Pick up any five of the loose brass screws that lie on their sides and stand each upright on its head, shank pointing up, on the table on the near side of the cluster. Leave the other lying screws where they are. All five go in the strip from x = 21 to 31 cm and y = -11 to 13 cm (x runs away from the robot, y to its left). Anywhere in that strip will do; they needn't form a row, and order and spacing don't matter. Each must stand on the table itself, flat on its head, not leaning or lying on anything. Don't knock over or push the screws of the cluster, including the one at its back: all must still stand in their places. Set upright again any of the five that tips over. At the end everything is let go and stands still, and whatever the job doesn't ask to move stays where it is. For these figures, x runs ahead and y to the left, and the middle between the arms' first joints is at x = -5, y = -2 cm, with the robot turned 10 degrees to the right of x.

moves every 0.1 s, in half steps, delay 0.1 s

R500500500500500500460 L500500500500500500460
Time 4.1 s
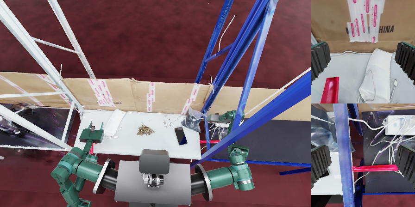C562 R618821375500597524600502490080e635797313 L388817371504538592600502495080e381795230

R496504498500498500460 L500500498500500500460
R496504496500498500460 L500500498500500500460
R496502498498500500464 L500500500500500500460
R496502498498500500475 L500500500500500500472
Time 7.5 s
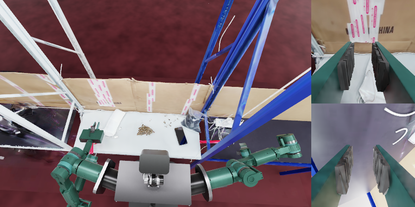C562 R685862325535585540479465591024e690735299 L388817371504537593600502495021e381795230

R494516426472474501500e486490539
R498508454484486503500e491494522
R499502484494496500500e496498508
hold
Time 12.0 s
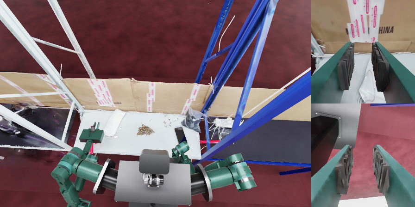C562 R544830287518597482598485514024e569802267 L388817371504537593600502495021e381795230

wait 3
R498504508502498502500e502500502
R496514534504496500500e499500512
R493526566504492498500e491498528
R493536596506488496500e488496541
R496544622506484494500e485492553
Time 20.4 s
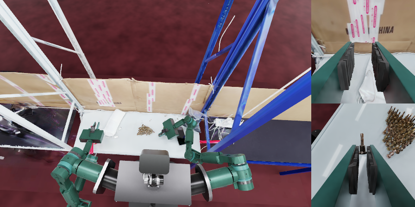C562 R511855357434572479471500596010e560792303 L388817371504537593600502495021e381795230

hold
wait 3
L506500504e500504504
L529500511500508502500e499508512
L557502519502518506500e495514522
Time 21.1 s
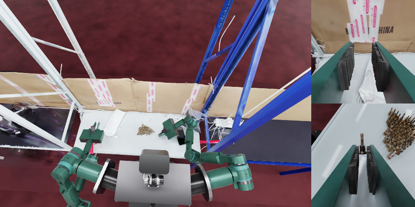C562 R511855356433571479470500595010e560792303 L389817371505537593600503494021e381795231

L585500528504524506500e494520534
L612496530506532510500e492526544
L634492529511538513500e491528555
L649490525513544515500e491530565
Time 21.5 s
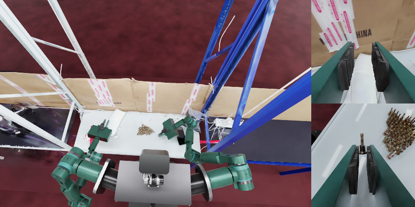C562 R511855356433571479470500595010e560792303 L410817377521535591596510474021e380800240

L663488516515548519500e492530573
L670488505519550523500e490530581
L672492493523554529500e490526587
L669494481526556531500e493522592
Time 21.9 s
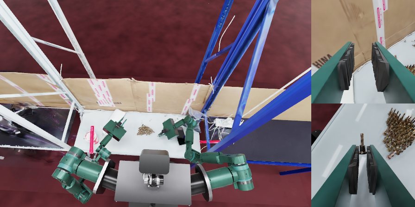C562 R511855356433571479470500595010e560792303 L446815379549530582576531443021e378806255

L661502468528556533500e493518596
L646512457532556536500e493512596
L630524449534556538500e495506596
L611536446534554538500e495500594
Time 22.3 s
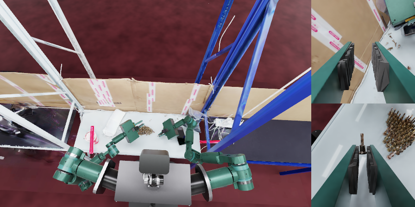C562 R511855356433571479470500595010e560792303 L481817370573530562534562429021e376809276

L589546447536552538500e495494590
L568554453536548538500e494490586
L548562460534544536500e496486580
L530564466532542534500e496484572
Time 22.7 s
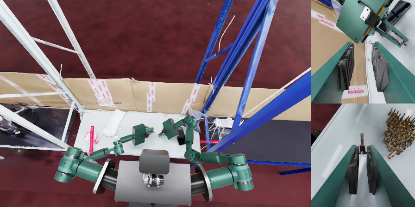C562 R511855356433571479470500595010e560792303 L499828359582540541487583445021e375808295

L517564475530536531500e495482566
L505560484525530527500e497482558
L498552490523526525500e498484548
L494542496519522519500e498486538
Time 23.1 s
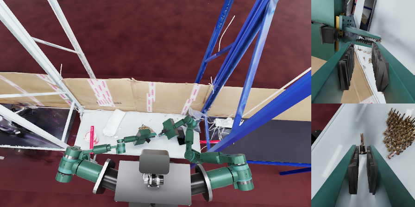C562 R511855356433571479470500595010e560792303 L502842354581551529456585471021e374805308

L492530498513516513500e499490526
L494516500506508508500e501494514
L498506500e502498506
hold
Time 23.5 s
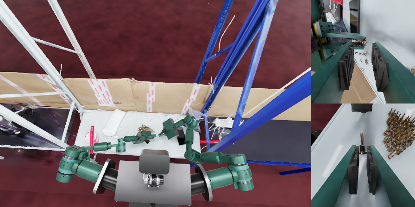C562 R511855356433571479470500595010e560792303 L501848353579556525446583483021e374803313

hold
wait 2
L512510507
L525520513
L527518511
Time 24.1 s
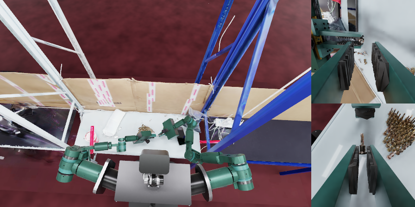C562 R511855356433571479470500595010e560792303 L503850355578557525446582483021e376803314

L522514507
L512508503
hold
hold
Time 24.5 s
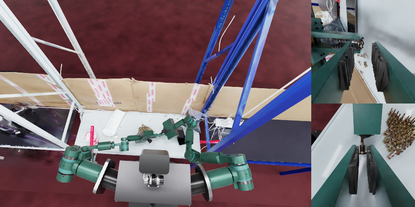C562 R511855356433571479470500595010e560792303 L505853356578557525446582483021e380803314

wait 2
L504498498
L510498498
L510500498
L506500498
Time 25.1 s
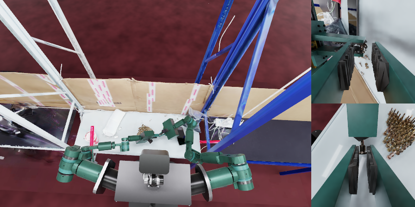C562 R511855356433571479470500595010e560792303 L507852355579556525446583483021e381804314

L502500500500500500485
L500500500500500500485
L500500500500498500494
hold
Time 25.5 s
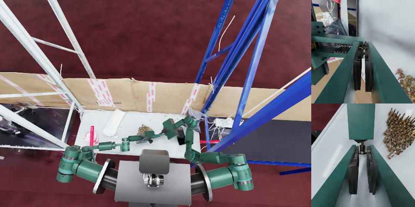C562 R511855356433571479470500595010e560792303 L507852355578557525446582483005e381804314

hold
hold
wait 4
R500500500500500500514
R500500500500500500514
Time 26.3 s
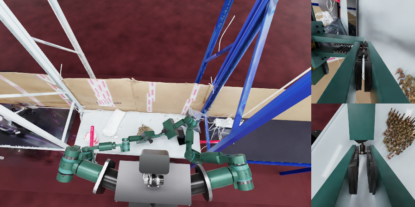C562 R511855356433571479470500595017e560792303 L507852355578557526446582483004e381804314

R500500500500500500507
hold
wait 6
L492496498
L486492495
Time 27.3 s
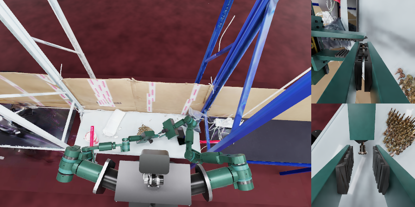C562 R511855356433571479470500595024e560792303 L507852355578557526446582483004e381804314

L480492493497500510500
L476492491493500520500
L471492487491502526500
L465494486490502533500
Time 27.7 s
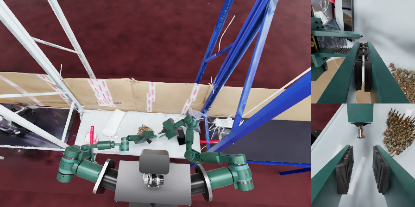C562 R511855356433571479470500595024e560792303 L503850353572565523438576480004e381802318

L459498486488500539500
L459502482488500539500
L459508478488502541500
L455516478488502543500
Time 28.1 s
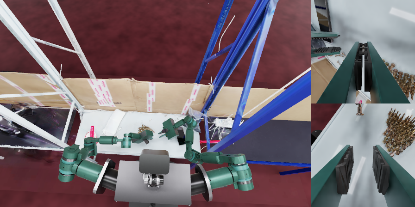C562 R511855356433571479470500595024e560792303 L492851349546587515417548474004e389796329

L457522478488500541500
L461526478486500541500
L465532480486500541500
L469536484488502541500
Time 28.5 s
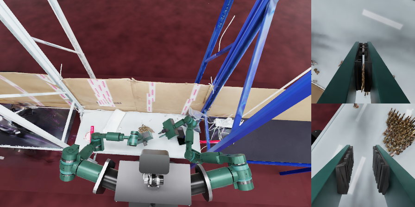C562 R511855356433571479470500595024e560792303 L484856344520598506407521471004e400792335

L475538485492502530500
L481538487495500518500
L485538489496500508500
L488538493
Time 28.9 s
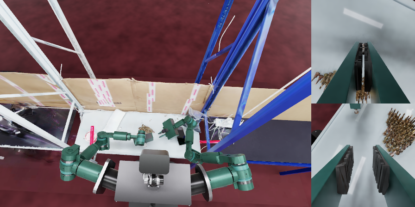C562 R511855356433571479470500595024e560792303 L479865342501600500405501470004e409791335

L492532496
L496528498
L498516500
L500504498
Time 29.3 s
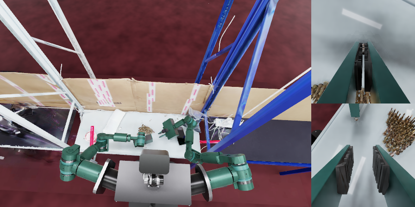C562 R511855356433571479470500595024e560792303 L478871341500600500405500470004e409792333

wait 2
L498502500
L498506500
L500508500
L500508500
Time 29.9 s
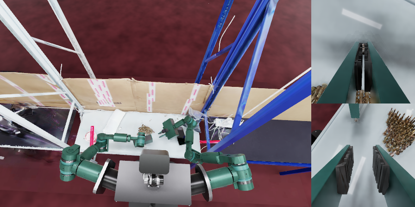C562 R511855356433571479470500595024e560792303 L477872341500600500405500470004e409793333

L500506500
L500500500
L500500500
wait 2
L500500500500500500516
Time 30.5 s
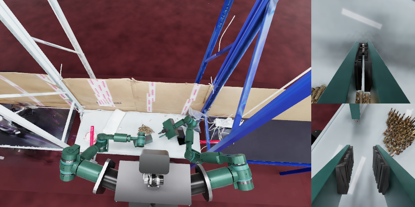C562 R511855356433571479470500595024e560792303 L477873341500600500405500470004e409793333

L500500500500500500516
L500500500500500500508
hold
hold
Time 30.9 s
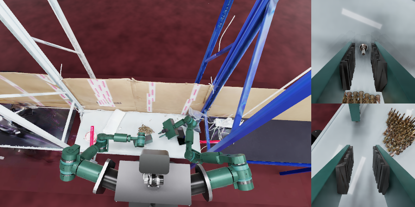C562 R511855356433571479470500595024e560792303 L477873341500600500405500470019e409793333

hold
L500488500
L500476500
L500456500
L500440502
L500464502
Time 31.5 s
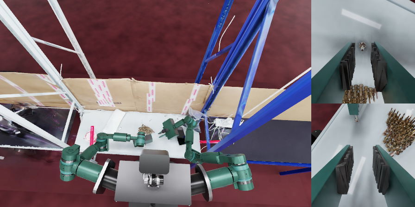C562 R511855356433571479470500595024e560792303 L477866340500600500404500471019e409792334

L500492502
hold
hold
R502504504502498498500e500498502
R509518512503498488500e499494510
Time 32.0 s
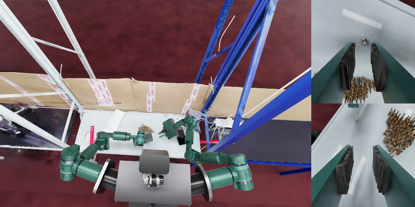C562 R511855356433572479470500595024e560791304 L478863341501600500404501471019e409791336

R519532525507496478500e497488520
R532542538510492469500e496480530
R545546552514488463500e494474538
R555542565520486459500e494470540
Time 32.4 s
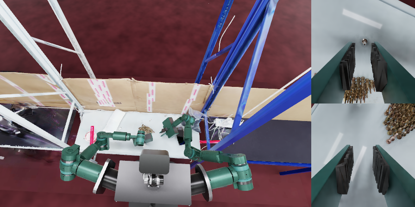C562 R516863362449584481465500594024e559788308 L478863341501600500404501471019e409791336

R562532575524484457500e494468540
R566520583526480457500e496466540
R568506587528480459500e496466538
R560494585526480463500e496468532
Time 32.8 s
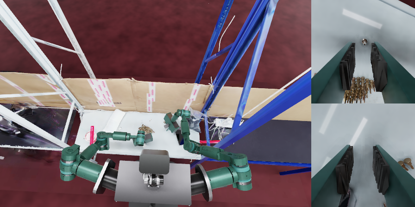C562 R532869381485599495451497587024e558781318 L478863341501600500404501471019e409791336

R548486576522482469500e498470530
R535482562519486477500e497478520
R522488539511492485500e499488512
R509496514504496496500e500496504
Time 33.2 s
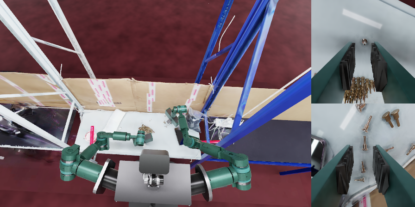C562 R540867393502600507441496581024e557776322 L478863341501600500404501471019e409791336

hold
hold
hold
hold
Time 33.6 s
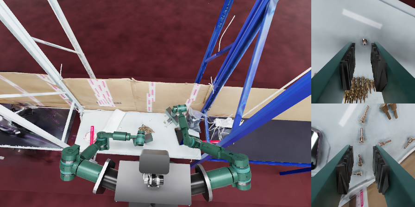C562 R541866395503600508440495580024e558775324 L478863341501600500404501471019e409791336

R498510502e504498508
R498534506e519494523
R502550508500502500500e530492535
R504538504e525492529
R504514502e511496511
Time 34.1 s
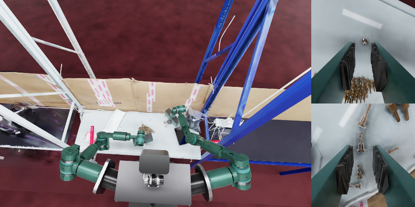C562 R540874395503600508441496580024e561775327 L478863341501600500404501471019e409791336

hold
hold
hold
hold
R500500502500500500485
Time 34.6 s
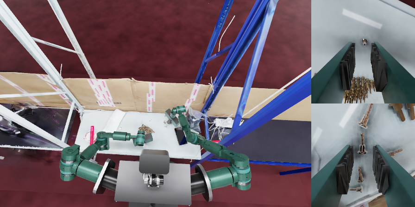C562 R540875394503600507441496580024e562774328 L478863341501600500404501471019e409791336

R500500502500500500485
R500500504502502500493
R496500500
hold
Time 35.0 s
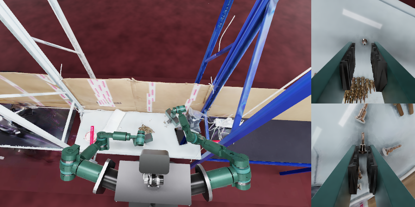C562 R541875396503600508441495581010e562774328 L478863341501600500404501471019e409791336

hold
hold
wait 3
R500490502e496500496
R500466500e483502483
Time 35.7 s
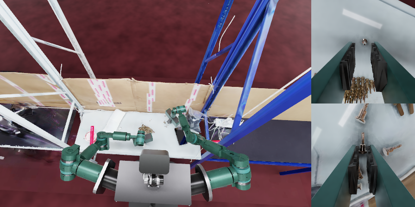C562 R541874396503600508441495581010e561775327 L478863341501600500404501471019e409791336

R498450496e473504471
R496460492e479502479
R496484494e492500490
hold
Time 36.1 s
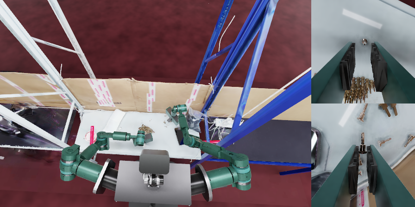C562 R541866395503600508442495581010e557775323 L478863341501600500404501471019e409791336

hold
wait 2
R498502494498502502500e502502500
R487508477492506508500e502510492
R474512451487512519500e503520482
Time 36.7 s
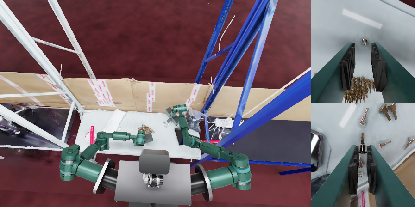C562 R540867393501600507443495582010e557776322 L478863341501600500404501471019e409791336

R459512434481518527500e503530472
R448508423478522531500e504532468
R440496417476522537500e504536462
R436484417476518541500e506536458
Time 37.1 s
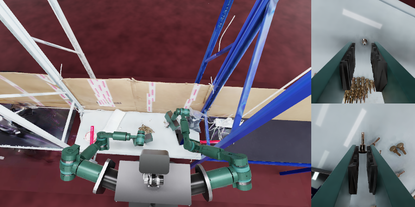C562 R530868379480598494456497590010e558782316 L478863341501600500404501471019e409791336

R438472423478516541500e508534456
R442462431480514539500e506532456
R451456438484510537500e506528460
R463456450488508531500e504524462
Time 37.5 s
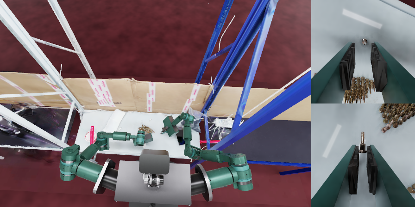C562 R517861363450585483467499594010e559789307 L478863341501600500404501471019e409791336

R474464463491506522500e505516472
R485480479497502514500e503510484
R496494492e502504494
hold
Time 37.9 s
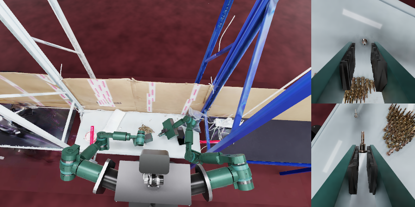C562 R512855357438576481470500596010e560793302 L478863341501600500404501471019e408791336

hold
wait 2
L500494500503500490500
L502486500507500480500
L504480504509500472500
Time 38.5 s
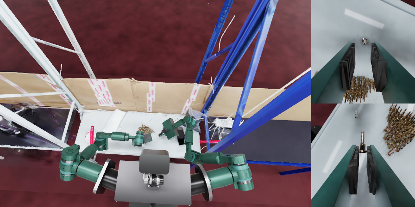C562 R512855356438576481470500595010e560793302 L478862341505600502405506471019e404792335

L508476508510500467500
L517472513512500461500
L525470517512500457500
L533470522512500455500
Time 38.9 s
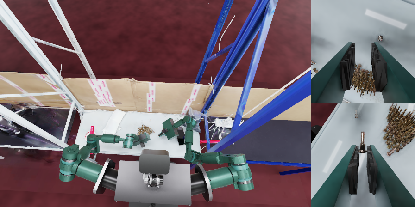C562 R512855356438576481470500595010e560793302 L482856343533594510410534472019e389795331

L541470524514500453500
L545476526514500453500
L549482526514500453500
L549490524514500455500
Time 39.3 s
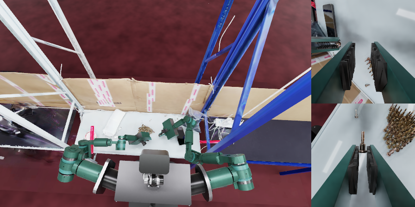C562 R512855356438576481470500595010e560793302 L492849348564574519429567478019e376799322

L549496520512500459500
L545504516507500478500
L541510514
L535508512
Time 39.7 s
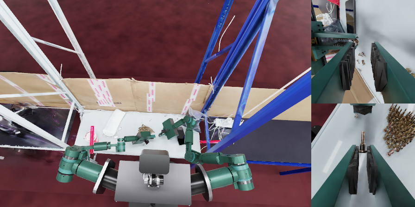C562 R512855356438576481470500595010e560793302 L501850353578557524445582483019e374802314

L526508509
L514506503
L504502500
hold
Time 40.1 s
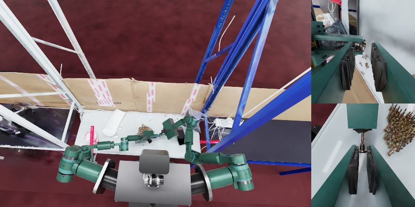C562 R512855356438576481470500595010e560793302 L506851355579557524446582484019e379803316

hold
L506502502
L510506503
L510504503
L506502502
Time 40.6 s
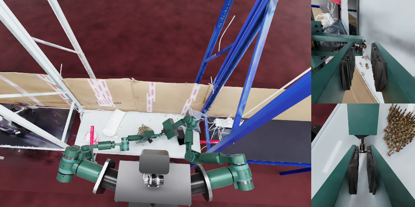C562 R512855356438576481470500595010e560793302 L507852355579557524446582484019e380803316

L504500502500500500487
L502500500500500500487
L500500500500500500495
hold
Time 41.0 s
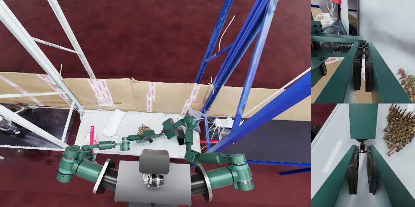C562 R512855357438576481470499595010e560793302 L508852356579557524446582484004e381803316

hold
hold
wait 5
R500500498500500500513
R500500500500500500513
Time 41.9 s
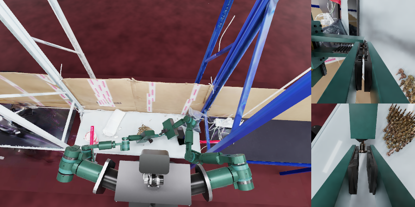C562 R512855357438576481470499596013e560793302 L508852356579557524446582484003e381803316

R500500500500500500507
hold
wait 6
L490496499
L482492495
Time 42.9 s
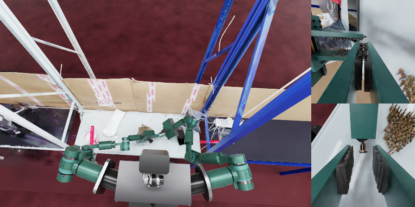C562 R512855356438576481470500596023e560793302 L507852356579557524446582484003e381803316

L470492496497500510500
L462492496495500518500
L452498498493500526500
L446506499490498535500
